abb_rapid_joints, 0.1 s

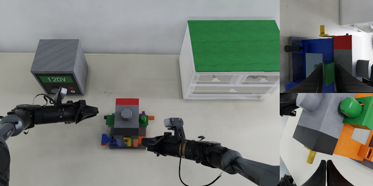R joints 30 92 -30 -59 -41 89, 245 -14 134, 31 82 -49, 33 -57 -75, 0. L joints 9 103 -49 -77 61 53, 349 171 144, 33 -80 -51, 2 -53 85, 13. Camera 4 4 865, 51 0 -86, 1 -100 0
T_ROB_R: MoveAbsJ [30.0,92.3,-29.8,-59.1,-40.5,89.0], vmax, fine, tool0;
T_ROB_R: g_MoveTo 0.0;
T_ROB_L: MoveAbsJ [9.3,102.9,-49.2,-76.7,61.1,52.8], vmax, fine, tool0;
T_ROB_L: g_MoveTo 13.0;

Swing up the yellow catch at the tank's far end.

T_ROB_R: MoveAbsJ [22.2,90.1,-26.4,-60.6,-40.1,89.3], vmax, fine, tool0;
T_ROB_L: MoveAbsJ [5.6,113.1,-58.9,-74.5,62.7,49.0], vmax, fine, tool0;
T_ROB_L: g_MoveTo 0.0;
